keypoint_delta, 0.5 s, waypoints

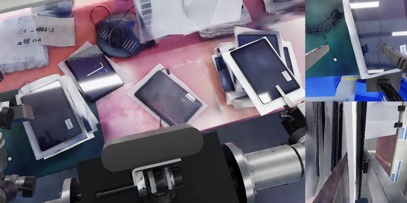R 459 1070 508, -42 1 91, -1 -100 1, 12. L -466 1050 379, -6 96 27, 98 0 22, 92. Camera 1231, 0 92 40, 100 0 0

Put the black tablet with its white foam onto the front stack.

R328497470473486486473510486
